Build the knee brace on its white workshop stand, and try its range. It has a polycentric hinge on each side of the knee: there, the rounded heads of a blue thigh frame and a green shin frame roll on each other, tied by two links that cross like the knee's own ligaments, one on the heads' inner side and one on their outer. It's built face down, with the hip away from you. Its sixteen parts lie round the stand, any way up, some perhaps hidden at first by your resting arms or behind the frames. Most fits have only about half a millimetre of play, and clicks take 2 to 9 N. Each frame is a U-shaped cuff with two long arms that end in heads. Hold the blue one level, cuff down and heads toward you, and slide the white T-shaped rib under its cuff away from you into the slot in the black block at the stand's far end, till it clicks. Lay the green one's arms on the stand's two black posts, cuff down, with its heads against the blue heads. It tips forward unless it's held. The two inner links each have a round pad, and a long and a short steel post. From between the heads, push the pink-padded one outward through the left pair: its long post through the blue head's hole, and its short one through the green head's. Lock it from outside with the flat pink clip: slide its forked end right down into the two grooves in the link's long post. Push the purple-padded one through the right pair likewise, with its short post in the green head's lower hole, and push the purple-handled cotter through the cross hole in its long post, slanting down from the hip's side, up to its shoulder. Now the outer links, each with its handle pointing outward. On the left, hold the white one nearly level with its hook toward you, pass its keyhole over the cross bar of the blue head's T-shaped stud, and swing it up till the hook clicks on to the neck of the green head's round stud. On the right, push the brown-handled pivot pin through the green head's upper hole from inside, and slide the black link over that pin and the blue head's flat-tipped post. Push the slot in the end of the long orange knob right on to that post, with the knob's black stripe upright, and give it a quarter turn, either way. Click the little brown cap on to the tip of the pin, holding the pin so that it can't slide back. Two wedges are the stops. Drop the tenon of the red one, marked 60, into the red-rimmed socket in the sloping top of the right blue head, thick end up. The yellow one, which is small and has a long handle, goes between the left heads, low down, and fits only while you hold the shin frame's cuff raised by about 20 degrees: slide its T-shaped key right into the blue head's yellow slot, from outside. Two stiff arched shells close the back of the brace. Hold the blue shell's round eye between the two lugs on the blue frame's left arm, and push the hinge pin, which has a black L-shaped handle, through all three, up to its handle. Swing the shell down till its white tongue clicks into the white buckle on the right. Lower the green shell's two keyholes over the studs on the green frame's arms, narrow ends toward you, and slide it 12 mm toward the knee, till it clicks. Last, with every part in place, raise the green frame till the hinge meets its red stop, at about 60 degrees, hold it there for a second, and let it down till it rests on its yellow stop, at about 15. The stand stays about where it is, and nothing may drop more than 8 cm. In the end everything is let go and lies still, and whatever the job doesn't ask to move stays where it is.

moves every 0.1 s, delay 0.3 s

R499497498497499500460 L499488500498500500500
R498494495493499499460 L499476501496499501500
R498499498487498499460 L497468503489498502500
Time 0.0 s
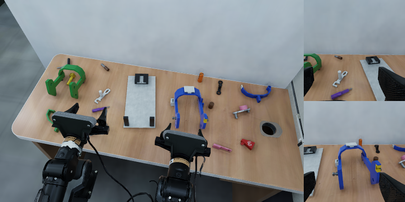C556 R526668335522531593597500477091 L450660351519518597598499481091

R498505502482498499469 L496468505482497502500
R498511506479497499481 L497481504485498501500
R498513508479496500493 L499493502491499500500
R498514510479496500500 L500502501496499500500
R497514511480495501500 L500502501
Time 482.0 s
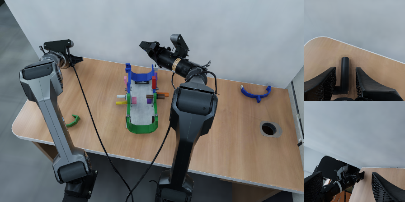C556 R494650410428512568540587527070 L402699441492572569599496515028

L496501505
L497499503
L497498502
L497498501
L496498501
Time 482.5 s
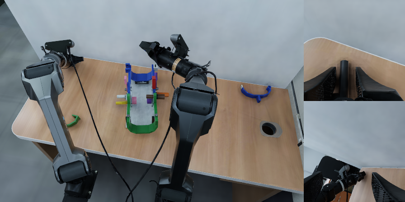C556 R494650410428512568540587527070 L402701443492572569599496515028

L497499501
L498499501
hold
hold
hold
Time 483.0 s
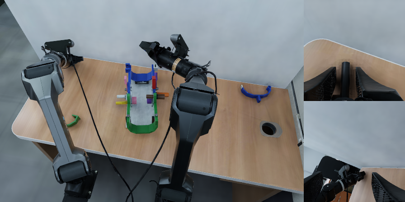C556 R494650410428512568540587527070 L401701444491571570599497516028

L500500500500499500471
L500500500500499500471
L500500500500500500485
L500500499500501501490
L500501499500501500490
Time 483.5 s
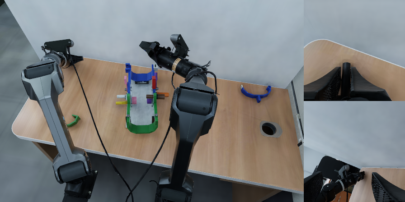C556 R494650410428512568540587527070 L401701444490571570598496518013

L500501499500500500490
hold
hold
hold
hold
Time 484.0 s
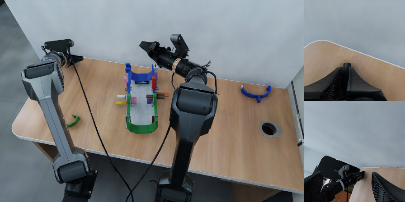C556 R494650410428512568540587527070 L401700444490570570599497517011

hold
L498494498
L497487496
L497481494
L499476494
L500480496
L499487498
L499492498
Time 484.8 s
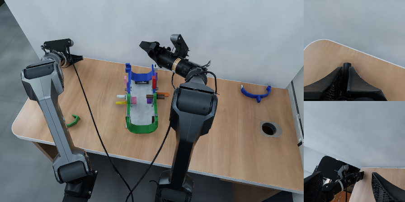C556 R494650410428512568540587527070 L401699443490571570598496518011

L499494498
L499494499
L499494499
L499494499
L499495500
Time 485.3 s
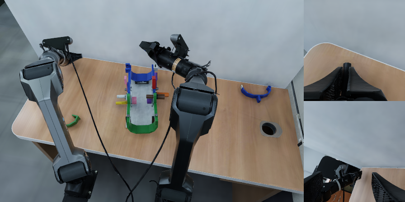C556 R494650410428512568540587527070 L401696442490571570598496518011

L499497500
hold
hold
hold
L511494501500497493490
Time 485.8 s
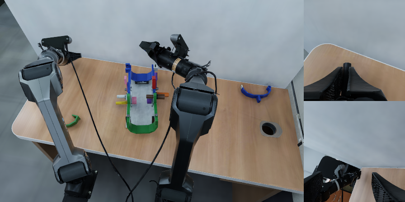C556 R494650410428512568540587527070 L401695442490571570598496517011

L522489501501494485490
L529485500500492479490
L534483500500492478490
L536484499499491476490
L536485498499491476490
L536487497498490476490
L537488496497491476490
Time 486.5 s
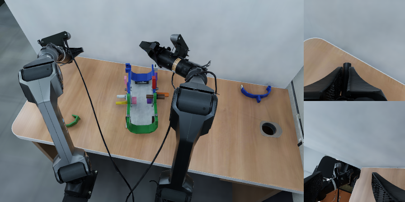C556 R494650410428512568540587527070 L407690441499573569594477526011

L537491495496491476490
L538493494495491476490
L538494493494491476490
L538495492494491476490
L538495492493492476490
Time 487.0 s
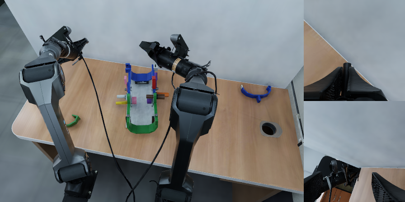C556 R494650410428512568540587527070 L420684440512573567577451540011

L539495492493492476490
L539495491493493476490
L539494490492493476490
L539493490492493476490
L539493490491493476490
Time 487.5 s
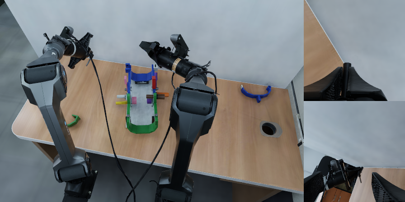C556 R494650410428512568540587527070 L432681437526572564553434553011

L539492490491493476490
L538492490490493476490
L538491489490494476490
L538490489490494476490
L538489488489495476490
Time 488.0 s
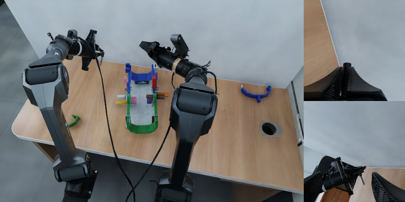C556 R494650410428512568540587527070 L445677434541568561524428565011

L537489488489495476490
L537488488488495477490
L536487488488495477490
L536486488488496477490
L535485487488496476490
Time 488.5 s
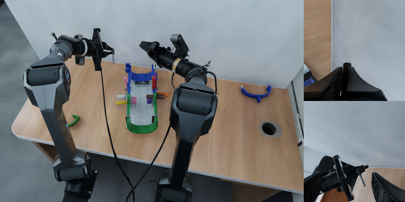C556 R494650410428512568540587527070 L458673430555561557495434575011

L534484487487497476490
L534483486487497477490
L533482486487497477490
L532481486486498477490
L531480486486498477490
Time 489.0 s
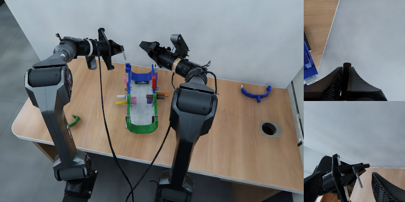C556 R494650410428512568540587527070 L469667426568551553472452583011

L530480486486499477490
L529479485486499477490
L529478485485499476490
L521484489489500483490
L514491493494501490490
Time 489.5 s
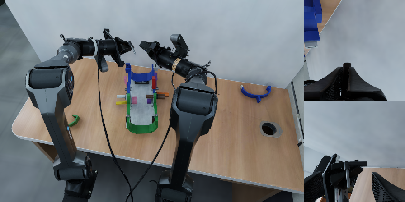C556 R494650410428512568540587527070 L480659421578539549457477587011

L508497496497501495490
L506500497499501497490
L506500497499501498490
L506500497
L505500497
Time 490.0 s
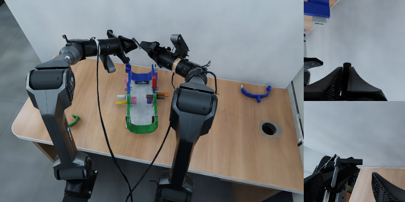C556 R494650410428512568540587527070 L485654419583531547453493588011

L503500498
hold
hold
hold
hold
